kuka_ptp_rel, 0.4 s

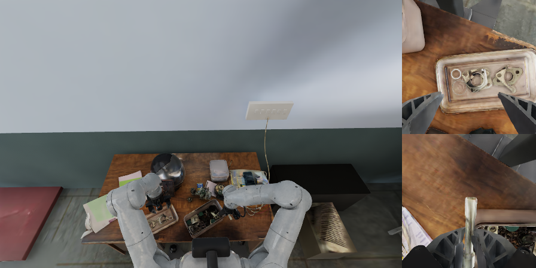R joints -145 61 121 -118 -29 -34 27, 333 -137 137, 0 0 -100, -48 87 -1, 12. L joints 139 69 -90 -96 -9 -43 -19, 357 273 140, -21 -8 -98, -35 94 0, 70. Camera -71 31 1301, 68 -1 -74, -2 -100 0

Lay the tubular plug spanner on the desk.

R: PTP_REL {A1 -0.27, A2 -6.85, A3 -5.98, A4 -2.21, A5 -11.24, A6 -0.07, A7 -3.70}
R: GRIP(0.0)
L: GRIP(69.5)
